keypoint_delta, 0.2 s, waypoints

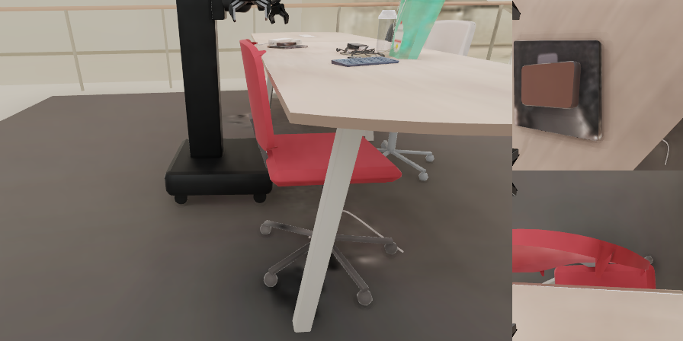R -20 37 1354, 5 95 -30, 100 -4 2, 106. L 147 73 2295, 24 95 20, -65 1 76, 107. Camera 202, 0 41 91, 100 1 0

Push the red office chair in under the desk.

R498487500495500499504501500 L501500500502499497495501503
